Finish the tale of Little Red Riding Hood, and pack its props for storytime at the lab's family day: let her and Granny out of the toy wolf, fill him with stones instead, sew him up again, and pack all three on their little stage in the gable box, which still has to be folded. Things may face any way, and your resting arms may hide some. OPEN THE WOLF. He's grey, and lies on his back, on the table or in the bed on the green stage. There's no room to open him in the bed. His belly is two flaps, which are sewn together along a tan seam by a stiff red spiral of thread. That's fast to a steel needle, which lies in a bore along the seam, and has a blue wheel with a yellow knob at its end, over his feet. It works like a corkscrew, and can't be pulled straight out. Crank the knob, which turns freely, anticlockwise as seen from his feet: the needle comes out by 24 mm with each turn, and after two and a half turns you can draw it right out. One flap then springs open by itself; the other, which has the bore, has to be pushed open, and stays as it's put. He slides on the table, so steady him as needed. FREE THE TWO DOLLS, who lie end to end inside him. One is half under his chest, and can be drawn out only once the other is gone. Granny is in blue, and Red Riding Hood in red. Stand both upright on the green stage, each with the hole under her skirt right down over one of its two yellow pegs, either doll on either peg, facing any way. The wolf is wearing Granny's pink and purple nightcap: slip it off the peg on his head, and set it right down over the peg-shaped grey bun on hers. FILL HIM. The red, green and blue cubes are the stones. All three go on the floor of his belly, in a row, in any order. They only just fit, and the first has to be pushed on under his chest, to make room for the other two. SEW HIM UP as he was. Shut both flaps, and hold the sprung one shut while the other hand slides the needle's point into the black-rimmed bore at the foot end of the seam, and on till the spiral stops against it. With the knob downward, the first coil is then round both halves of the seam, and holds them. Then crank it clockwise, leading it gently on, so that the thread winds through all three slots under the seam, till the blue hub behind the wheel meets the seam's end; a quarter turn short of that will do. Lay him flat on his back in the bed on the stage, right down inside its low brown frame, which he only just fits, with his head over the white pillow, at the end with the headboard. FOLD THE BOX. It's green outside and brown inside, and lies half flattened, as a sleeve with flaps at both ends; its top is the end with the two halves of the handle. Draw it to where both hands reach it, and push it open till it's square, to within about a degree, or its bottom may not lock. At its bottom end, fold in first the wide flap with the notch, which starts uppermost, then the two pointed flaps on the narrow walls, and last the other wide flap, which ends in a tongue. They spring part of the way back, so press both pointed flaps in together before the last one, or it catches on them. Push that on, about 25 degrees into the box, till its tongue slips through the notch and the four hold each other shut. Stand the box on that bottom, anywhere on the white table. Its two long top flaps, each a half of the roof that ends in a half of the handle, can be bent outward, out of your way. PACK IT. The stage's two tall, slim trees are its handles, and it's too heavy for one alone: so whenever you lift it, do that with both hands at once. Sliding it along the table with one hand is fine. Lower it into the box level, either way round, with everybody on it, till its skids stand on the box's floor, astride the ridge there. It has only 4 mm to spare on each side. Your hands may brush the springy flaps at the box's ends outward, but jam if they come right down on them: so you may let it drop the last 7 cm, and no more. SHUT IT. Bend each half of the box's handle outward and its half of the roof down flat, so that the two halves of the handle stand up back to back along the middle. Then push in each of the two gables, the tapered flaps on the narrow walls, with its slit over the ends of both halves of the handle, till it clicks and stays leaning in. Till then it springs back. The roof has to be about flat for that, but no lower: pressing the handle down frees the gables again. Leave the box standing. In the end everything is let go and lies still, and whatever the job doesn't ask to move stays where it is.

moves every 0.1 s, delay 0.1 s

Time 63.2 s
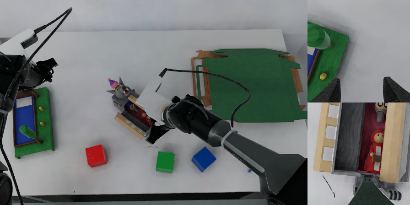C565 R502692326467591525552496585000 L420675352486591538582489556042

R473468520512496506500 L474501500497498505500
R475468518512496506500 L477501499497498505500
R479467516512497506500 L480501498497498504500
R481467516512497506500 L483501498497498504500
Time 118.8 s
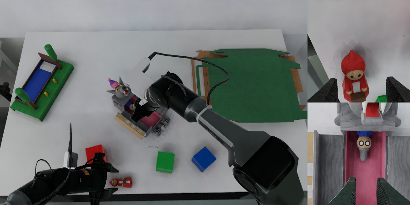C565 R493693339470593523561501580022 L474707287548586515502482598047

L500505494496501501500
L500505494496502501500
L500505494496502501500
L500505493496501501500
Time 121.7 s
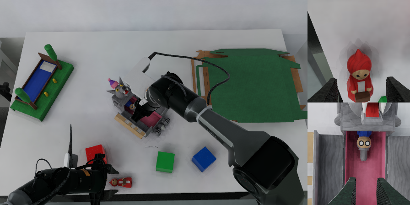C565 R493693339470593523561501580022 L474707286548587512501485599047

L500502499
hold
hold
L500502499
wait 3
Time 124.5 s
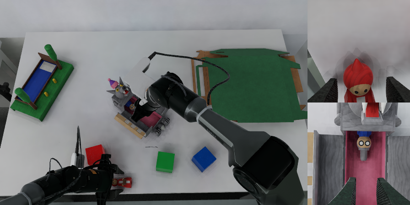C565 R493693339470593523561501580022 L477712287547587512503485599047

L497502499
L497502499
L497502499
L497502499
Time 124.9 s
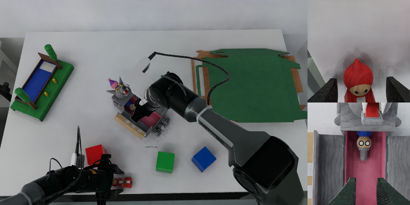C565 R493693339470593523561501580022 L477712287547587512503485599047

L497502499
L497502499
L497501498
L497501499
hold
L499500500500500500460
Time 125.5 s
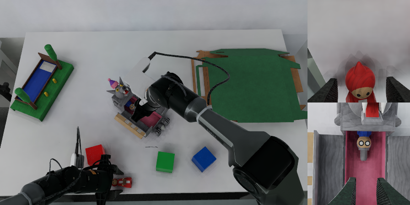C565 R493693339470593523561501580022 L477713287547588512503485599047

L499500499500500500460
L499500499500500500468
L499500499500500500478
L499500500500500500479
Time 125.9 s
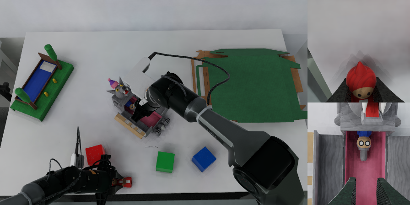C565 R493693339470593523561501580022 L477713287547588512503485599022

L499500500500500500479
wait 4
L501484502501499500490
L502468505502499499490
L503459511506499498490
L503458515510501498490
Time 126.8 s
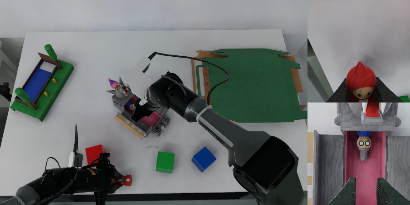C565 R493693339470593523561501580022 L477707288547587513503484599022

L503465524516501497490
L503470531521502495490
L501474537525503496490
L500474542529503497490
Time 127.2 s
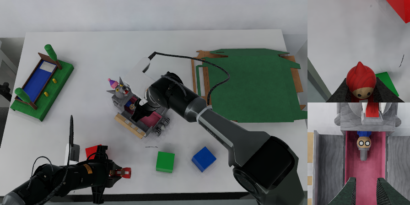C565 R493693339470593523561501580022 L477698293550583523505470595022

L497475544530502500490
L494476546530501502490
L489477548529499505490
L486478549529498508490
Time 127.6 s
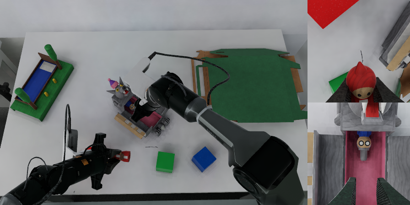C565 R493693339470593523561501580022 L476693304552574543510445583022

L483483547527499512490
L481485546525499515490
L478482547525498516490
L477477549526496516490
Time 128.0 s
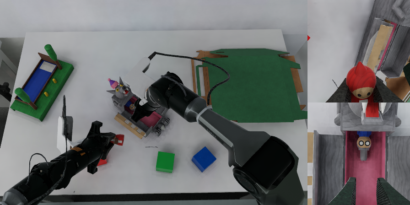C565 R493693339470593523561501580022 L471692315543569558518430569022

L484475540522496511490
L482475539521495513490
L476476541521494516490
L468479542521493521490
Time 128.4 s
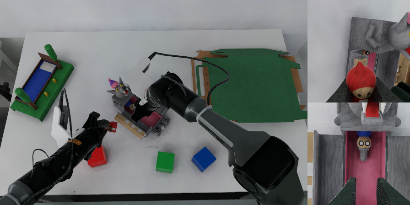C565 R493693339470593523561501580022 L466690325533564569527423558022

L464480540520493524490
L463480537518493526490
L461479535516493526490
L460479533515493527490
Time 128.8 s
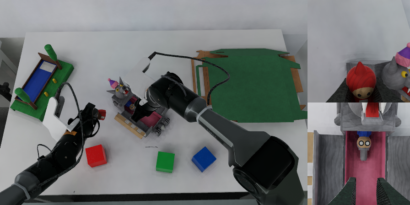C565 R493693339470593523561501580022 L456690334515560578543425550022

L459479531514493528490
L460478528512492529490
L460477526511492529490
L459476525509492529490
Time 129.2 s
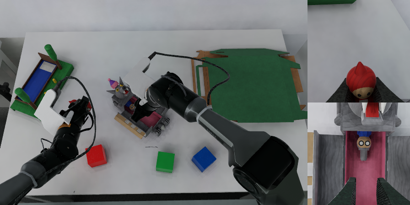C565 R493693339470593523561500580022 L445690341494557582559436549022

L459475523508492529490
L460475522506492529490
L460476520505491530490
L461476519503491530490
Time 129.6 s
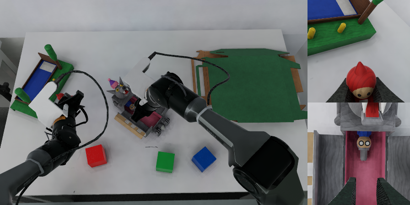C565 R493693339470593523561500580022 L434690346474554580571454554022

L463475518502491529490
L473474515504493522490
L476473514503494520490
L477473513503494520490
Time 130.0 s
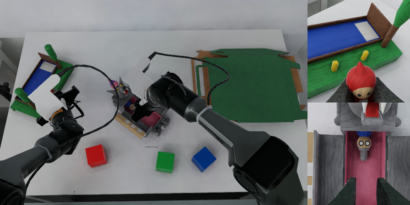C565 R493693339470593523561500580022 L425691350456550575575474561022

L477473513503494520490
L481473511504495516490
L483472510505496515490
L485472510505496514490
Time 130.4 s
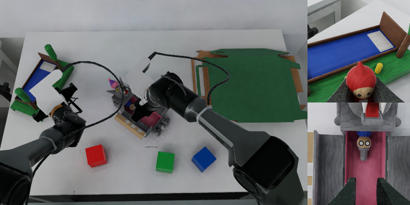C565 R493693339470593523561500580022 L420691352447548570574486565022

L485472510505496515490
L485471510505496515490
L484471509504497515490
L485471509505497514490
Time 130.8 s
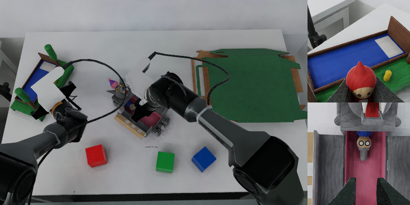C565 R493693339470593523561500580022 L418691353441545567573495568022

L488471508506498512490
L491470507507498510490
L493470506507499508490
L493470505508499508490
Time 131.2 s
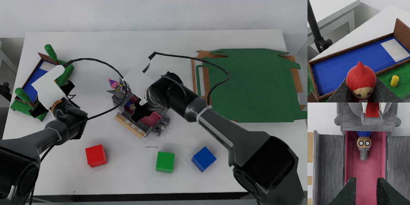C565 R493693339470593523561500580022 L416692354438544565572500569022

L494471505508500508490
L494470506508500508490
L494471506508500508490
L494471506508500508490
L494470506508500508490
L494471505508500508490
L494470506508500508490
L494470506508500508490
L494470506508500508490
L494471506508500508490
L494471505508500508490
L495473505507500506490
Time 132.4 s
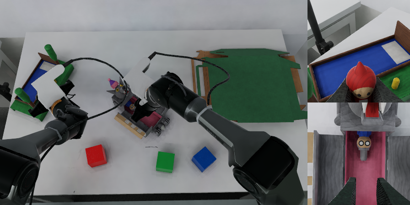C565 R493693339470593523561500580022 L415691354437543565572500569022

L496475504507500506490
L496476504507500506490
L496476504507500505490
L496476504506500505490
L496477504506500505490
L496477504506500505490
L496477504507500505490
L497477504507500505490
L496477504506500505490
L497479504506500505490
L498480503506500504490
L498480503506500504490
L498480503506500504490
L498480503506500504490
L498480503506500504490
L498480503506500504490
L498480503506500504490
L498482503505500504490
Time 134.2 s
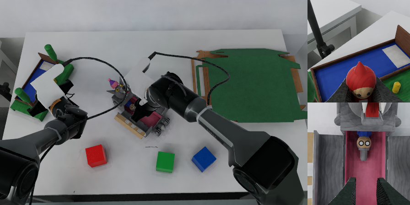C565 R493693339470593523561500580022 L415689354436541565572500570022

L499486503504500503490
L500492502502500502490
L500495502
L500495502
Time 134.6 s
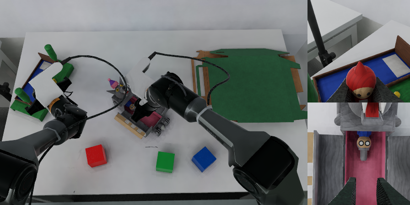C565 R493693339470593523561500580022 L414686355435538566571500570022

L500496501
L500496501
L500496501
L500496501
L500496501
L499496501
L500497501
L500497501
L500498501
L500498501
L500498501
L500498501
L500498501
hold
L498506503500500499490
L497512504499500498490
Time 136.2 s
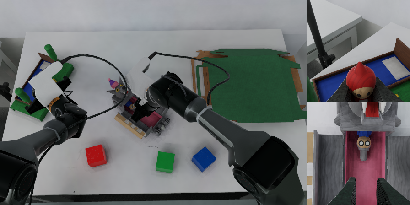C565 R493693339470593523561500580022 L414685355435537566571499570022

L496516505498500498490
L496515504498500498490
L497515504498500498490
L497514503498500497490
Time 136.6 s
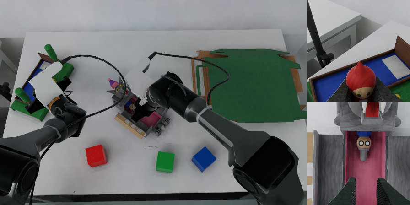C565 R493693339470593523561500580022 L413688356435537566571499570022

L497514503497500497490
L497514503497500497490
L497514503498500498490
L498514503498499498490
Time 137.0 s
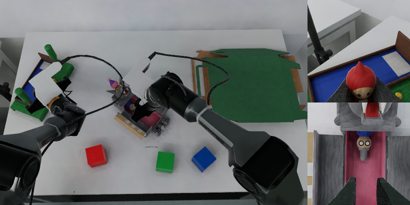C565 R493693339470593523561500580022 L413691357436539566572499570022

L498512502
L498509501
L498506500
L498505499
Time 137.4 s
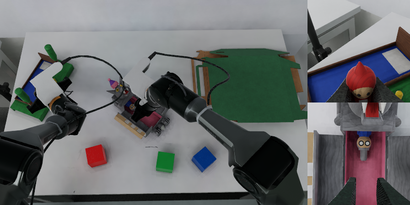C565 R493693339470593523561500580022 L412693358436540566572500570022

L499505499
L499505499
L499506499
L499506499
L499505499
L499505499
L499505499
L499505499
L499505499
L499505499
L498504499
L499502499
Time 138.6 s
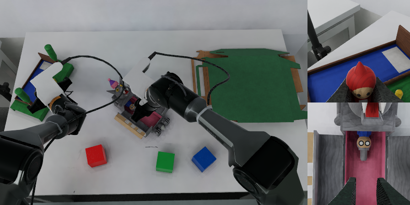C565 R493693339470593523561500580022 L412693358436541565572500570022

L499502499
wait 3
L499503499
L499505499
L499505499
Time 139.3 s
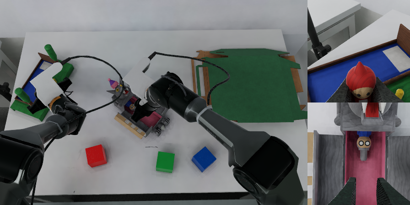C565 R493693339470593523561500580022 L412694358436541565571499570022

L499503499
hold
hold
hold
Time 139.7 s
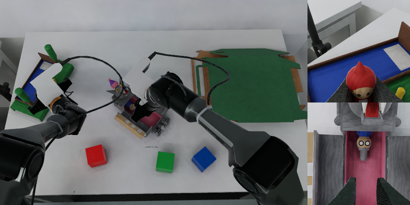C565 R493693339470593523561500580022 L412695358436542565571499571022

hold
hold
hold
L499501498
hold
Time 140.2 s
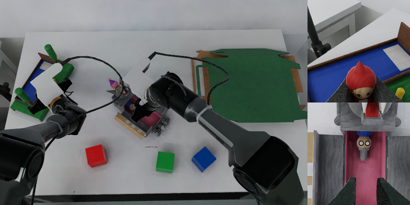C565 R493693339470593523561500580022 L412695358436542565571499570022

hold
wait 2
L500502500
L500504500
L500506500
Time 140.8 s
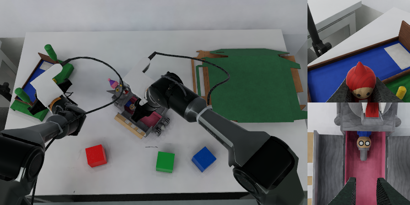C565 R493693339470593523561500580022 L412696358436542565571499570022

L499507499
L499508499
L500509500
L500508500
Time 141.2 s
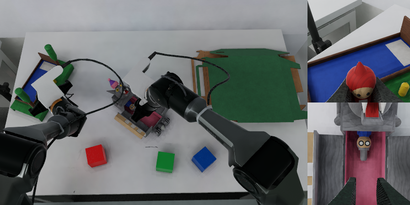C565 R493693339470593523561500580022 L412698358436542565571499570022

L500507500
L500507500
L500507500
L500504500
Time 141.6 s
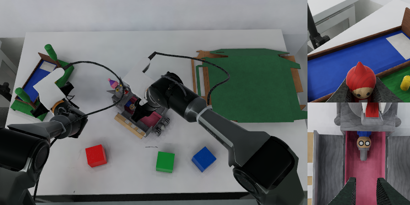C565 R493693339470593523561500580022 L412701358437542565571499570022

L501502500
L501502499
L501502499
L501502499
L501502499
L501502499
L501502499
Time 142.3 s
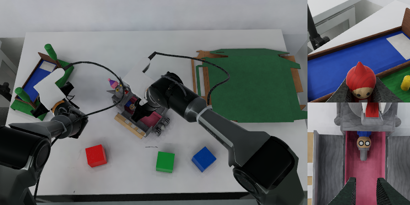C565 R493693339470593523561500580022 L412701358436541565571499570022

L500502499
hold
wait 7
L500501500499500499519
L500501500499500499519
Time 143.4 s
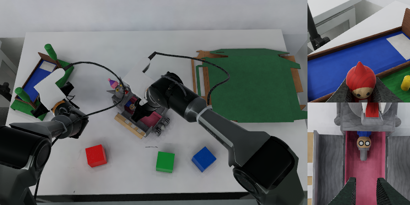C565 R493693339470593523561500580022 L412701358436541565571499570024

L501501500500500499515
L500497501
L500495501
L500495501
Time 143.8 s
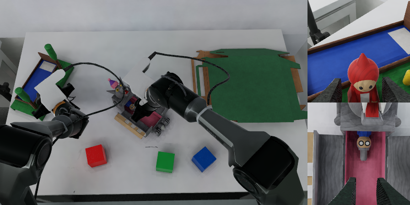C565 R493693339470593523561500580022 L412703358436543564571499571040

L500495501
L500494501
L500494502
L500494502
L500494501
L500494502
L500494502
L500494502
L500494502
L500494502
L500494501
L500494501
L500495501
L500495501
L500495501
L500495501
L500495501
L500495501
L500496501
L500498501
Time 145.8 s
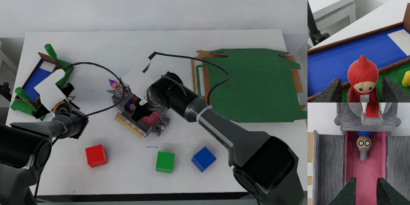C565 R493693339470593523561500580022 L412702358436542565571499571040

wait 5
R497507502
R495513504
R494517505
R494518504
R495516503
